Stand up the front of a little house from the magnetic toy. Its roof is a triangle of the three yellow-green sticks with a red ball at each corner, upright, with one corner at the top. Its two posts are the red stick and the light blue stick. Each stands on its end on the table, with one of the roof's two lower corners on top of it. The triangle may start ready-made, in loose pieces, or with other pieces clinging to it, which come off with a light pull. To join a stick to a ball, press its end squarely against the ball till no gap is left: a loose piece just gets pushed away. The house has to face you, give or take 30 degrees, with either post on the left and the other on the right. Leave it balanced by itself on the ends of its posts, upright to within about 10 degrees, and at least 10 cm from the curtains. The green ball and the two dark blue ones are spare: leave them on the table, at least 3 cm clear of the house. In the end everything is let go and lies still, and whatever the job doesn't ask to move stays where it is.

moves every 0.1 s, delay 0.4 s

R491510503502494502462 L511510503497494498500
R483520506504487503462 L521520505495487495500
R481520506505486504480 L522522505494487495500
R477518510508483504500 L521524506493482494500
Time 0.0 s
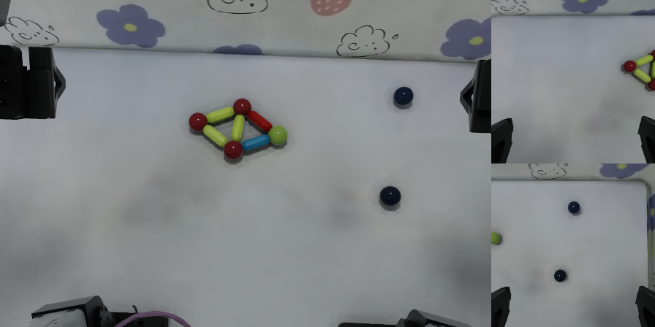C571 R571603304502588548600501494090 L436603313503587548600500495090

R474516514511480505500 L520525508493477494500
R476514512509482504500 L517521507495480495500
R474515513509481505500 L520524507494479494500
R472516514511479505500 L521524507494476494500
R475514511510482504500 L517521506494479495500
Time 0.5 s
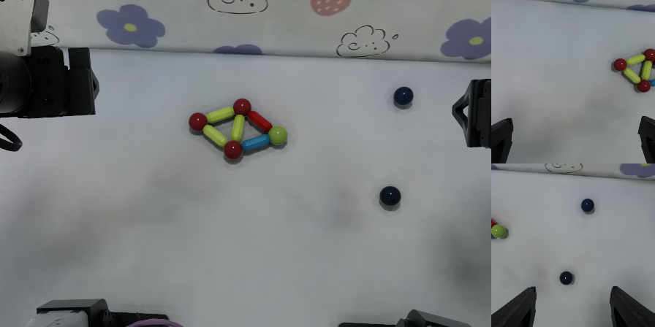C571 R567612305493587549600505505053 L444610314502591542600495504090

R474515511510480505500 L521525506493479495500
R472514514512479505500 L522526506493477494500
R475513511510482505500 L518523504494480496500
R473515510510480505500 L521525504493479495500
R472516512511479506500 L522526505492478495500
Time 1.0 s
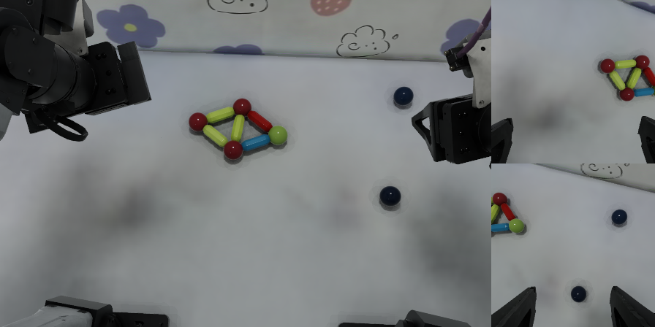C571 R559622308478583551596509526053 L454620317501594534596490525090

R475515511509481505500 L518523504493481496500
R473519511508480506500 L522525504493480495500
R472518512510479506500 L524525504493478494500
R475516509509482506500 L521522502493481495500
R473518508509481506500 L524525502491481494500
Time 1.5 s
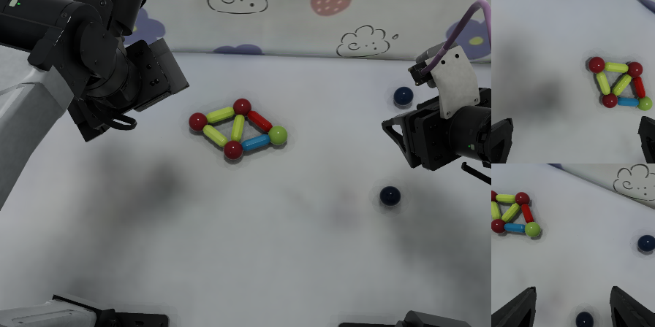C571 R551631311463577552588510546053 L464629319501597526587487547090

R471518510510479507500 L527525503491479493500
R474515508509481506500 L524520503493482494500
R473518508508480507500 L528520504493481493500
R472518508510479507500 L530520505493480492500
R474516506509481507500 L525517504493482493500
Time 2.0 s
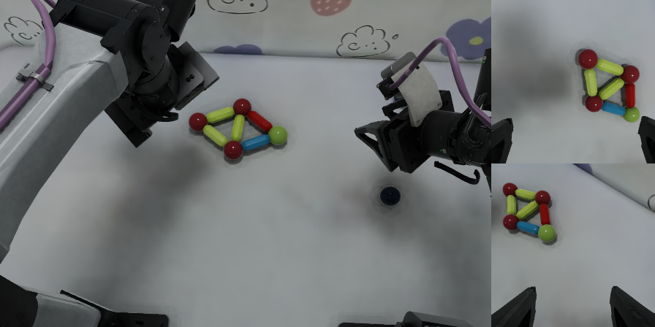C571 R543640315449571549576510564053 L472640321501598518575487565090

R473519504508480507500 L528521504492481493500
R472519505509479507500 L529522504491480493500
R475516505508482507500 L526518504492483494500
R474516504508481507500 L527520503492482493500
R475513505509482507500 L525519501492482494500
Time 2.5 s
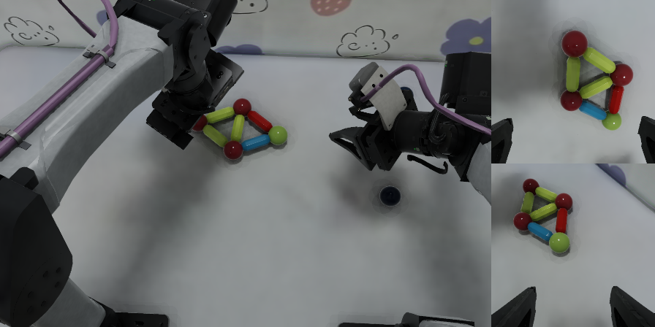C571 R535649318436565541560509579053 L483649324505599511558488580090

R475514505508482507500 L526518502492483494500
R482506504507487506500 L520512500493488495500
R484501505507488506500 L516510499493489496500
R485499505507489506500 L514508498494490496500
R485503504505489506500 L514509499494491497500
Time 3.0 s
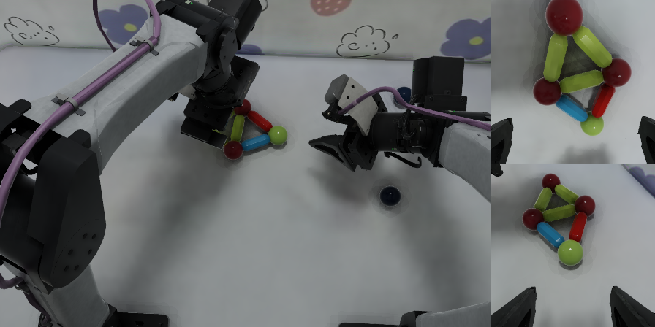C571 R527660320425559529541507591053 L493659327511599505538491592090

R486504501503490506500 L513510497493492498500
R488502500502491505500 L511509497493493498500
R488501500502492505500 L509507496494494498500
R488501500502492505500 L508507496494494498500
R488502498501493505500 L509507496494494498500
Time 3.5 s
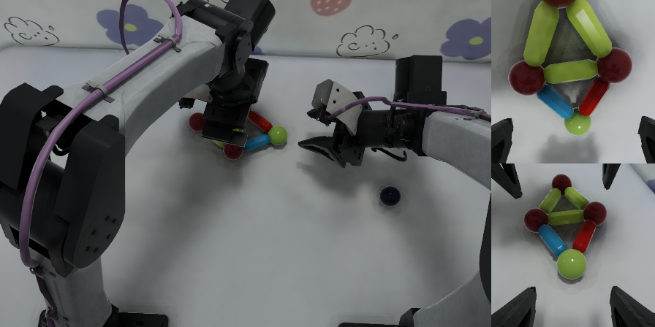C571 R523663322421555526532501595053 L498663328515599503528493596090

R489502498500493505500 L508507495494495499500
R491499498500495505500 L506505495495497499500
R493498499500496504500 L504503494495498500500
R494497497499497504500 L503502494496499500500
R494497497499497504500 L502502494496499500500
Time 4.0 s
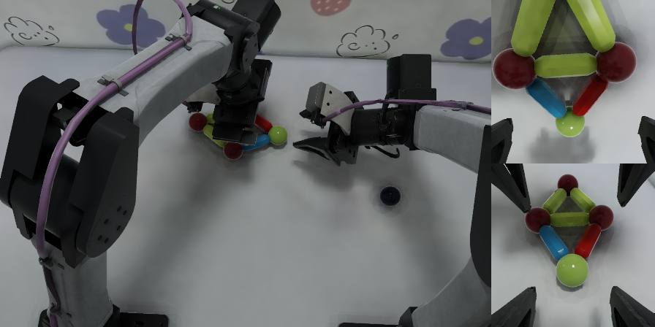C571 R521666323418553522525499597053 L501665329518598502521495598090

R494498497498497504500 L502502494495499500500
R494498497498497504500 L501502493495499500500
R495498497498498503500 L500502493495500501500
R497499497498498502500 L499502493496500501500
R499499497 L499501495
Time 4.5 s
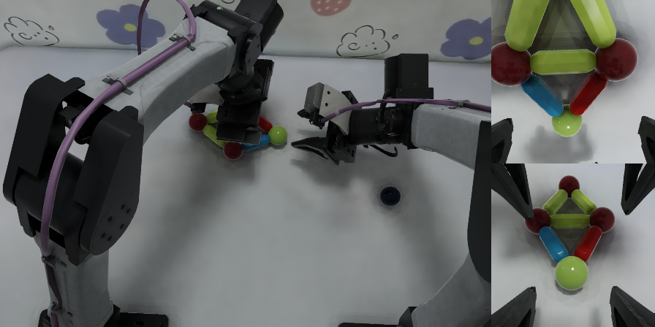C571 R520666323418552521524498597053 L502666329519598502520494598090

L499500497
hold
hold
hold
hold
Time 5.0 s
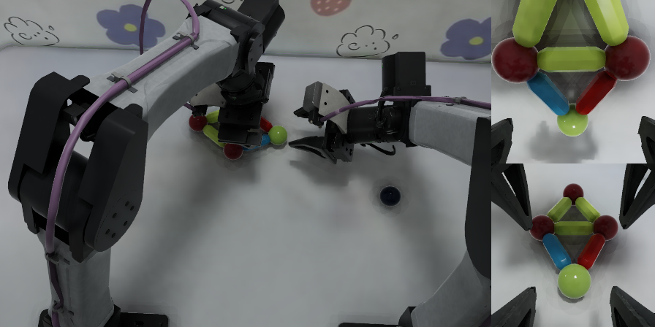C571 R519665323415550519521499598053 L502666327518598498519499598090

hold
R495510503 L502510500
R490517505 L504518499
R487520505 L505523499
R488518505 L503524498
R491514506 L502521499
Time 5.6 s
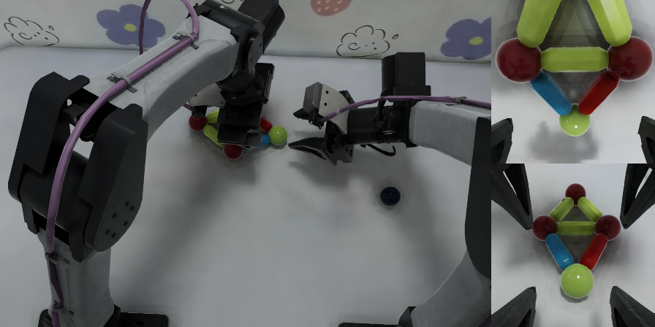C571 R519665322415550518521500598053 L502666327518598497519499598090

R494514504 L501516500
R496512502 L500512500501499500500
R497512501 L500512499
R497512501 L499513499
R496513501 L499514498
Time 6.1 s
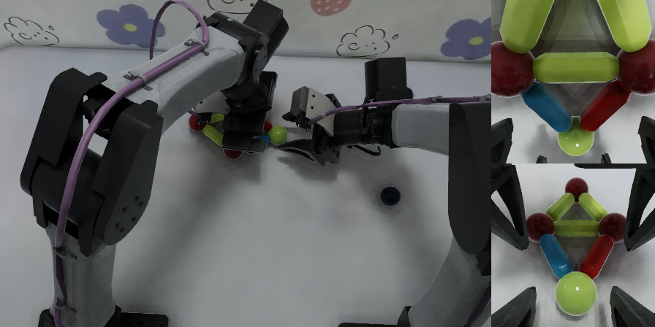C571 R514671324414549517519500598053 L504673327518598497519499598090

R496514500499501497500 L498515498
R497513500499502497500 L498513498
R500510500500502497500 L498511498
R501507502500502498500 L498508498
R502506501500502498500 L498507498
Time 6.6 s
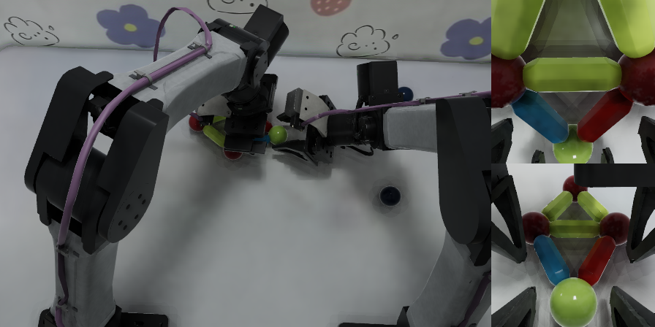C571 R512674325414548516518500598053 L504675327518598498519499598090

R502506500500502498500 L498506498
R502505500500502498500 L497506497
R502505500500502498500 L497505497
R502505500499502498500 L498503499
R501504500
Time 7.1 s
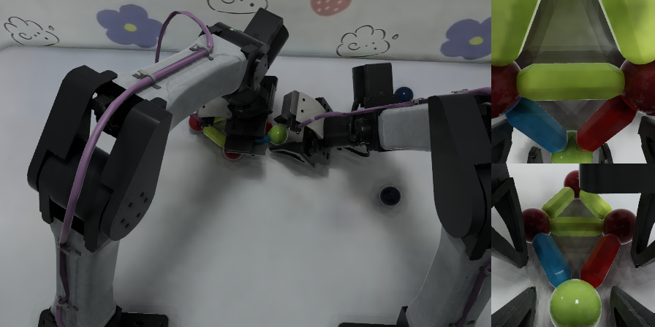C571 R511675325414548516518500598053 L504677327519598498519498598090

R501503500
R500502499
hold
hold
hold
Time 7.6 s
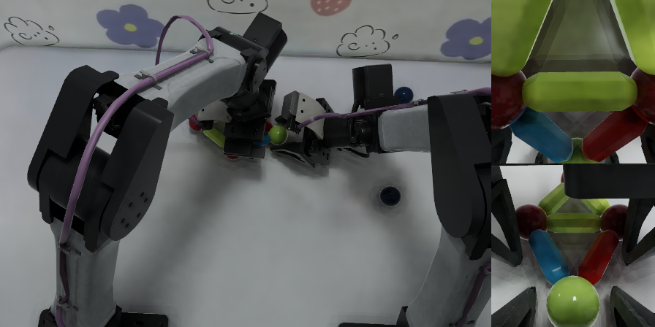C571 R511676325415549518520499598053 L504678327518598498519499598090

hold
R500500500500500500460
R500500500500500500460
R500500500500500500465
R500500500500500500466
R500500500500500500466
